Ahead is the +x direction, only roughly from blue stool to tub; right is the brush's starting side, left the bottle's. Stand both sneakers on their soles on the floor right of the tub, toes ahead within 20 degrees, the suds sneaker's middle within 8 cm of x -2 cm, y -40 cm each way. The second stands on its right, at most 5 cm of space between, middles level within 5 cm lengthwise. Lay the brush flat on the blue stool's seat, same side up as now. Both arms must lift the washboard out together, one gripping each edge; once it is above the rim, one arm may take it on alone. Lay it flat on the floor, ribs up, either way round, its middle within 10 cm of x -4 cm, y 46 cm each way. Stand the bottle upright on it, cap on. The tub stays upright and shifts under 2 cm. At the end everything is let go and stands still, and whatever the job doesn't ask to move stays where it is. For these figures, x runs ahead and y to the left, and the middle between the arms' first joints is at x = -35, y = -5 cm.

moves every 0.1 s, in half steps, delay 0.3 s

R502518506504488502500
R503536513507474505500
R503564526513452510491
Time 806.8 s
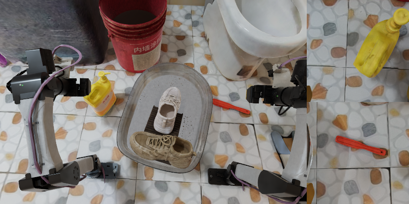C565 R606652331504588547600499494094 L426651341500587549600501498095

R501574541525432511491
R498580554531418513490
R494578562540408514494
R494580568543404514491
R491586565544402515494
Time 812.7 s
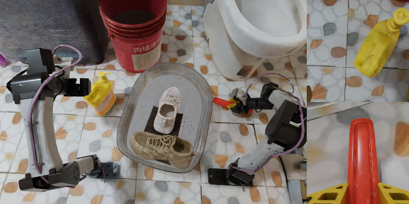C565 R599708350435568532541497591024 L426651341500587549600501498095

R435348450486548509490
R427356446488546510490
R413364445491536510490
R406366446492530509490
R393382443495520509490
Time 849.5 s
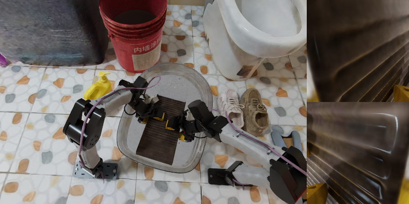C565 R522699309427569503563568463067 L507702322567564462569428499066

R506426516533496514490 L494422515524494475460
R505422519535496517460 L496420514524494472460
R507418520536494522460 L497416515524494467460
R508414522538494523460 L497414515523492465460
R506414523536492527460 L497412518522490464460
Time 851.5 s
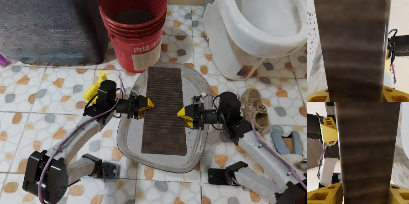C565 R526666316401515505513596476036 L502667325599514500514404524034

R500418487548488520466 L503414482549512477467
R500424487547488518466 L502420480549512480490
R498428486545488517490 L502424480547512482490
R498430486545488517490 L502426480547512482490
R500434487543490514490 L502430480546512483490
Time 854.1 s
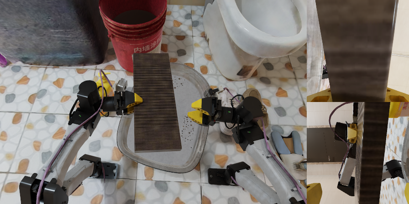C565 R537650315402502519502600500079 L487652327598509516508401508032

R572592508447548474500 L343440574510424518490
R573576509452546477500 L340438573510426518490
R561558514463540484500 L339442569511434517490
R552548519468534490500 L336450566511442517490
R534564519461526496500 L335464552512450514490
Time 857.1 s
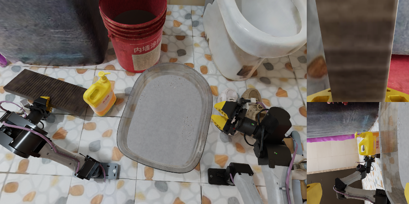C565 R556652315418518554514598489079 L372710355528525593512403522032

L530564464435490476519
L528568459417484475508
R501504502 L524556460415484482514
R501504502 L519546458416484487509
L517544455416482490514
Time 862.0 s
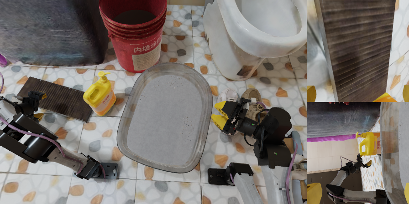C565 R556652315418518554514598489079 L372697342516582555532443575086

L603412487519580539500
L603410487519580539500
L600404489520580540500
L599400491523580540500
L599402488523580540500
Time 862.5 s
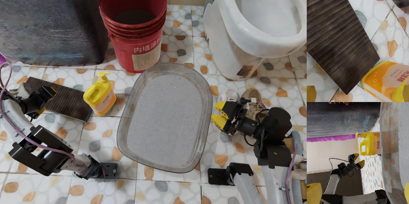C565 R556652315418518554514598489079 L391679340522579557574449543086

L601404484522580539500
L601410484522580539500
L601416486520580540500
L597458497521576537492
L589496509521574537492
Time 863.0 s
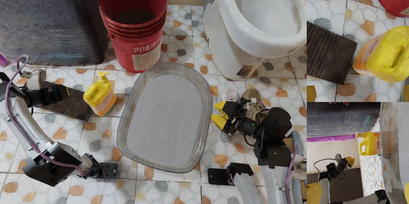C565 R556652315418518554514598489079 L410659339528577557595470493086

L564528514517558530492
L539538525516544526500
L510526525514526520500
L496510524511512517500
L493500519509506511500
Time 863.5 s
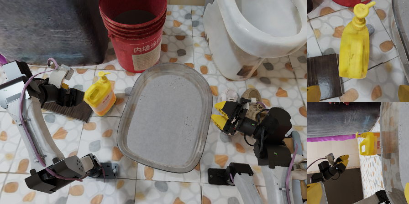C565 R556652315418518554514598489079 L429656339539577551585490449075

L493500514506504508500
L493500511504502505500
L495502509
L496502508
L497502505
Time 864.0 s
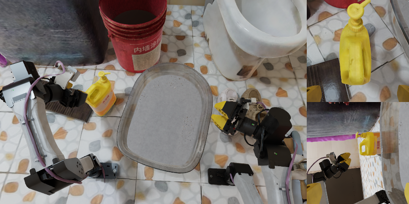C565 R556652315418518554514598489079 L429657341538577552583497444075

L498502504
L500504503
hold
hold
hold
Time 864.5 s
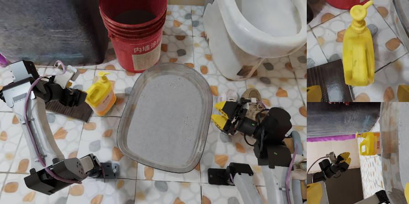C565 R556652315418518554514598489079 L428657342537577553583499444075

hold
L507524512493500504500
L514546523488500507500
L517566533483498511500
L511576538482494513500
L505568537487492513500
L501558536492490512500
L499546530495490509500
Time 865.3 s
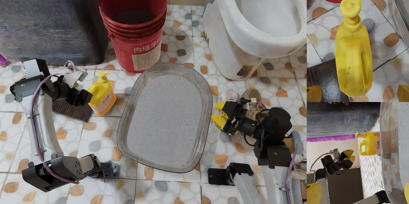C565 R556652315418518554514598489079 L433668346535583543580497440075

L497540528496492508500
L497526521499492506500
L494512515500494503500
L494500508501494502460
L495498507501494502460
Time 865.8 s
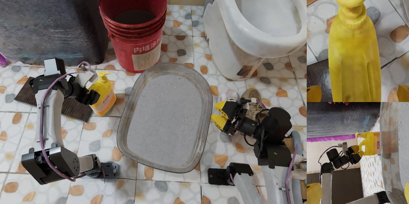C565 R556652315418518554514598489079 L434678349530587539581498442075

L495496504501496502460
L497496503500496500464
L497498503500496500473
L498498501500498500475
L498498501500498500476
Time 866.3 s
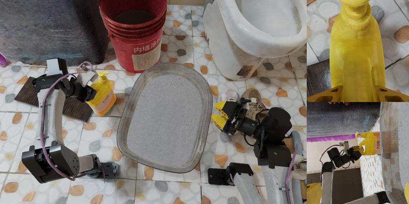C565 R556652315418518554514598489079 L434678350529587540582499443025

L498496501500498500476
L498494501
L498494501
L498492501
L498492501
L498494501
L498492501
L498494501
L498494501
L500494500
L500494500
L500494500
L500494500
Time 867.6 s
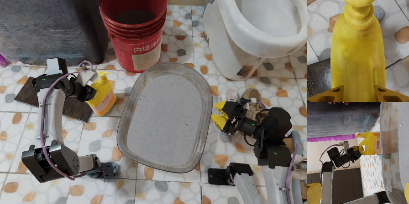C565 R556652315418518554514598489079 L434678351529587539583498444024

L500494500
L505450506512494495490
L510408515522486492490
L505366525529474491490
L502330543540468492490
L480324564552458493490
L457338580557450497490
L432378580553444498490
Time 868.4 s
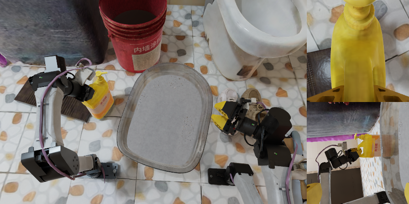C565 R556652315418518554514598489079 L432671348522590537590496456024

L413406577546438498490
L399416576545436501490
L393410578549434506490
L393398578555436509490
L390388581557438512490
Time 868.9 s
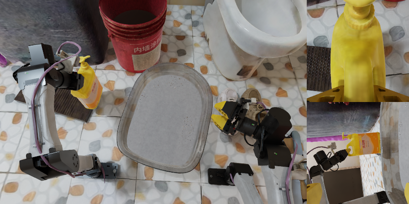C565 R556652315418518554514598489079 L420661352504589546600498495024

L392388580558444514490
L391392578558446517490
L391398572557446518490
L389400567552446519490
L386402564552446519490
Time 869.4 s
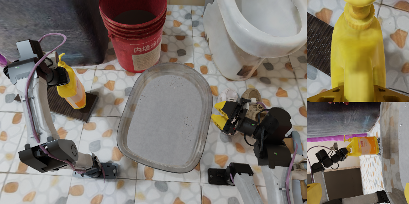C565 R556652315418518554514598489079 L403660356485588544594499533024

L381402560552446522490
L379404551549444524490
L376404548547444526490
L379402551547448528490
L383400548546452530490
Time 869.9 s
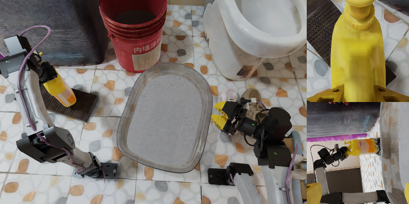C565 R556652315418518554514598489079 L389661358473589538580498560024

L400406549545464533490
L416414549545476533490
L436424545544486534490
L446430550544492534490
L452442548541494534490
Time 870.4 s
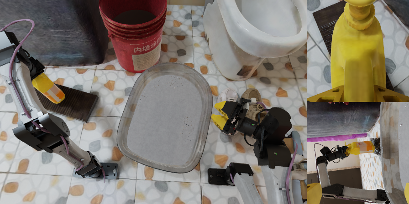C565 R556652315418518554514598489079 L375662361463587532563498578024

L456440541538496533490
L466454528529496525490
L476464518521496519490
L484490508510498509490
L492516499500498503490
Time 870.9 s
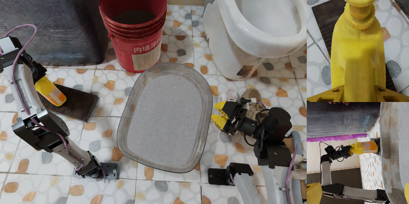C565 R556652315418518554514598489079 L374670362464588529561499579024

L492516499
L492514499
L492514499
L492514499
L492514499
L492514499
L491512502
L490512503
L490512503
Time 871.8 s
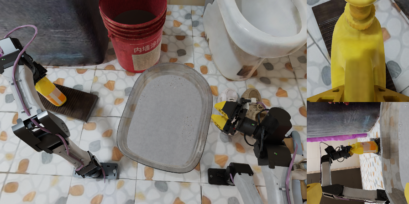C565 R556652315418518554514598489079 L374670361463588530561498579024

L490512503
L490512503498498501540
L490512503498498501540
L490510503498498501538
L500508500496500498508
